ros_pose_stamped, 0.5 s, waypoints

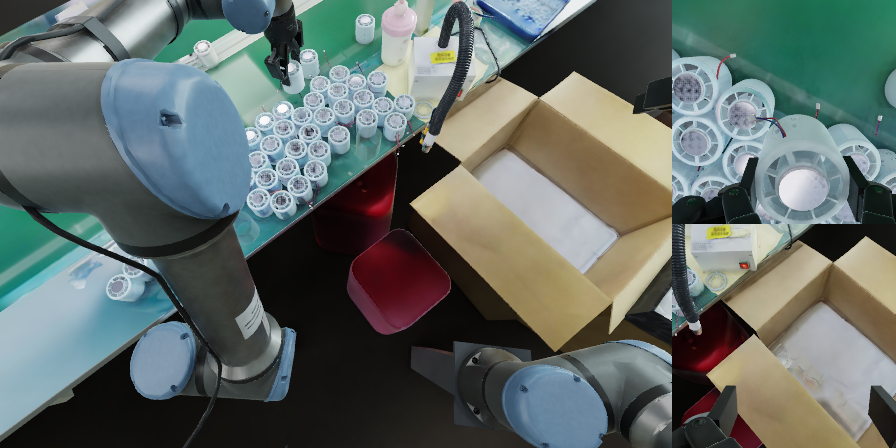R 372 -362 419, 49 0 -87, 3 -100 2, 87. L 669 209 141, 0 -1 -100, 96 -29 0, 57. Camera 76 1 743, 32 8 -94, 11 -99 -5
right_pose: {position: {x: 0.3720, y: -0.3623, z: 0.4185}, orientation: {x: 0.967, y: 0.015, z: 0.253, w: 0.005}}
right_gripper: {position: 0.0871}
left_pose: {position: {x: 0.6692, y: 0.2091, z: 0.1408}, orientation: {x: 0.804, y: 0.594, z: -0.002, w: 0.003}}
left_gripper: {position: 0.0566}

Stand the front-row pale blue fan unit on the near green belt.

left_pose: {position: {x: 0.7442, y: 0.2607, z: 0.0709}, orientation: {x: 0.804, y: 0.595, z: -0.002, w: 0.002}}
left_gripper: {position: 0.0167}
